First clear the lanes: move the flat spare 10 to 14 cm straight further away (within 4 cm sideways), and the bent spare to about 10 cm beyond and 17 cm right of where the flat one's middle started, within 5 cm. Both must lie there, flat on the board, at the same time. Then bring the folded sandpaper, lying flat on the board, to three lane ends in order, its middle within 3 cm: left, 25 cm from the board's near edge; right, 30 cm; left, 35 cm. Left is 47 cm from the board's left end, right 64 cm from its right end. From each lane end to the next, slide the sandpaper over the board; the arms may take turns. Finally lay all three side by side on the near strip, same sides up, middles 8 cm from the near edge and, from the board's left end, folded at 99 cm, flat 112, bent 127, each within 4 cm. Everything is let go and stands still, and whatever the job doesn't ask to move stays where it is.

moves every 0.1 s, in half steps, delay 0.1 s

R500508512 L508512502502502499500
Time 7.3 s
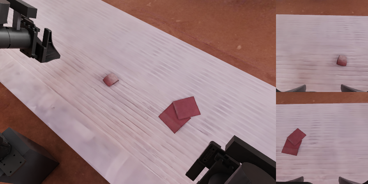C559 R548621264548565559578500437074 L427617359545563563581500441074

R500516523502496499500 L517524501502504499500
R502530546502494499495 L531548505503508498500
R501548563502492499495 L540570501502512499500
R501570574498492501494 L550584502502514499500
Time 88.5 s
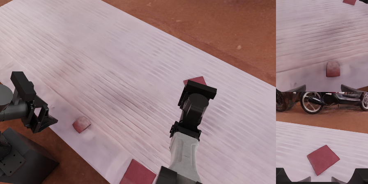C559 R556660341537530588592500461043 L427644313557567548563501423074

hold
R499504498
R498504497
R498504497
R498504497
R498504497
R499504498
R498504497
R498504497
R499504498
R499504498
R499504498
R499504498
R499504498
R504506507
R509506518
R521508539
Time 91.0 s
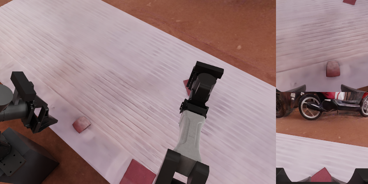C559 R568660364539524589592500460043 L427644313557567548563501423074

R513574520491500505500
R505584504490500506500
R501576502493500504500
R500564500
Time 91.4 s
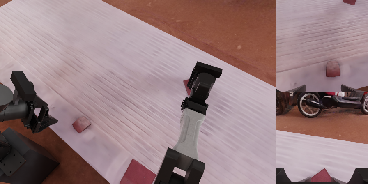C559 R570670368538527588592500460043 L427644313557567548563501423074

R501550502
R499544498
R494548494498498501500
R477548481495496503500
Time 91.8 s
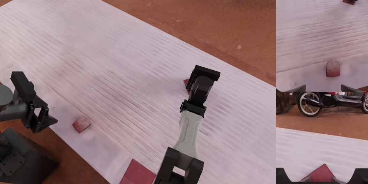C559 R570673368539526589592500460043 L427644313557567548563501423074

R461546467491492505500
R438548451484488508500
R423548444477486509500
R414550440477484509500
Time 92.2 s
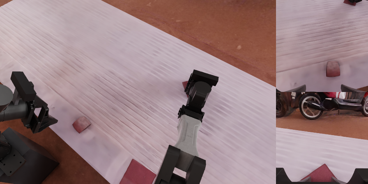C559 R568673365538522590592500461043 L427644313557567548563501423074

R404550442477480509500
R395554443479478508500
R390556443476476507500
R387558442476476507500
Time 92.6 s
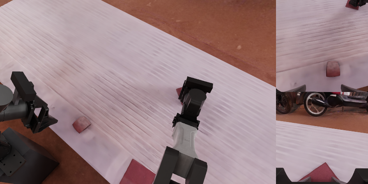C559 R558673355532526591594501466043 L427644313557567548563501423074

R387560442476476507500
R387562438474476507500
R388566435472476508500
R387566433472476508500
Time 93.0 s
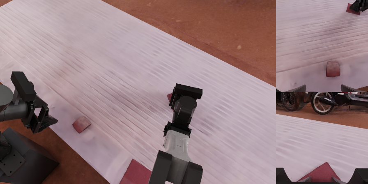C559 R547673348526528593596500473043 L427644313557567548563501423074

R387566431470476509500
R385564427470476509500
R386564424469476507500
R388564423469476507500
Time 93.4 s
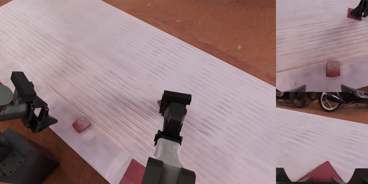C559 R535673340519530593598499480043 L427644313557567548563501423074

R389564422469476507500
R391564421469476507500
R392564419466476506500
R391564417466476506500
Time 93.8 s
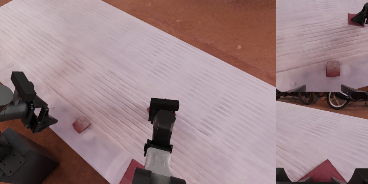C559 R523673333512534593599499488043 L427644313557567548563501423074

R391562414466476506500
R393562413465476505500
R396562411465476505500
R398562410467478504500
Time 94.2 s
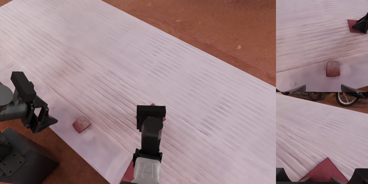C559 R510673325503537593600499497043 L427644313557567548563501423074

R402562408466478502500
R403562407466480502500
R405560406465480500500
R408560404465482500500
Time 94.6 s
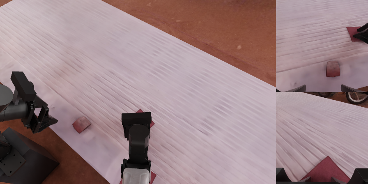C559 R499673318496540592600499505043 L427644313557567548563501423074

R410558403465482500500
R415556402464482499500
R416552401464484499500
R418550400464484499500
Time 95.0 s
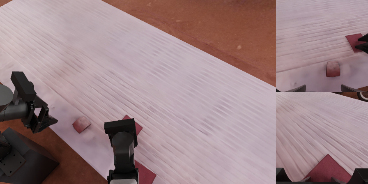C559 R484673309487544589599498515043 L427644313557567548563501423074

R421546401466486498500
R431544406467488496500
R440540413470490497500
R458534427473494498500
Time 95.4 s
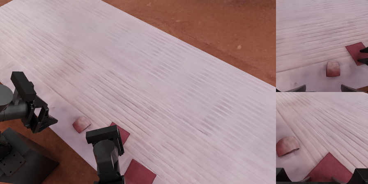C559 R472673300480549585597498524043 L427644313557567548563501423074

R474528438475496497500
R489516451477498497500
R496504458480500498500
R497494464483500499500
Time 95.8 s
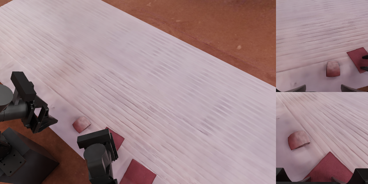C559 R467673295478554581596498527043 L427644313557567548563501423074

R496484474486500499500
R494466483491500501500
R493448493
R492422498
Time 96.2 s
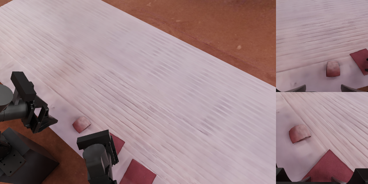C559 R468672290479560577596499527043 L427644313557567548563501423074

R489402502
R494398487499500503505
R500404469494500501505
R507430446486500499516
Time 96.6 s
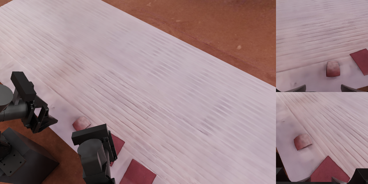C559 R468659291479559578596499527046 L427644313557567548563501423074

R510454435482500497512
R510474435482500497507
R507482442482500497508
R505480455487500498511
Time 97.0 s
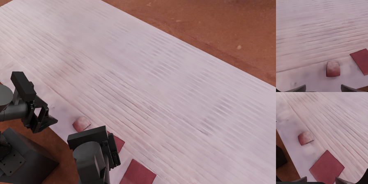C559 R470653283480565574596499527062 L427644313557567548563501423074

R502476466493500500507
R499472475
R497470480499500503500
R497470483499500503500
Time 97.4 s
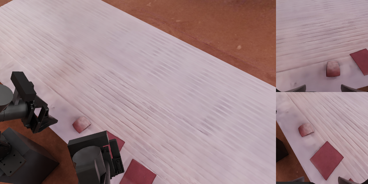C559 R472652277481569569596499527072 L427644313557567548563501423074

R495472489
R495470491
R494468490502500503500
R494468494
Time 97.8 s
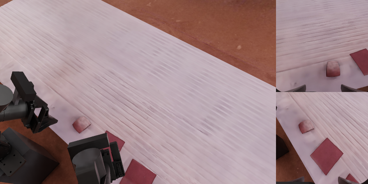C559 R473652275482571568596499527072 L427644313557567548563501423074

R492468498
R492470502507500503500
R492472502507500503500
R491472505508500505500
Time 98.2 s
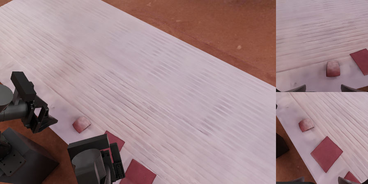C559 R473652273482573566596499527072 L427644313557567548563501423074

R491472505508500505500
R491474505508500505500
R493482504
R497494502
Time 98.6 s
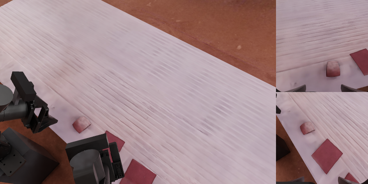C559 R472648274481570569596500527072 L427644313557567548563501423074

hold
hold
hold
hold
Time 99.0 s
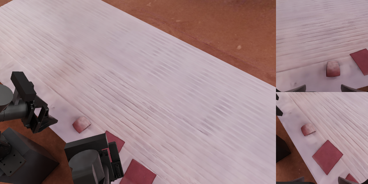C559 R472648274481570569596500527072 L427644313557567548563501423074

hold
hold
hold
hold
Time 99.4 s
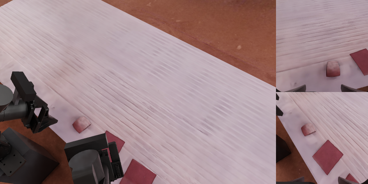C559 R472648274481570569596500527072 L427644313557567548563501423074

hold
hold
hold
hold
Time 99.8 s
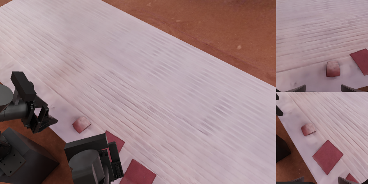C559 R472648274480570569596501527072 L427644313557567548563501423074

done
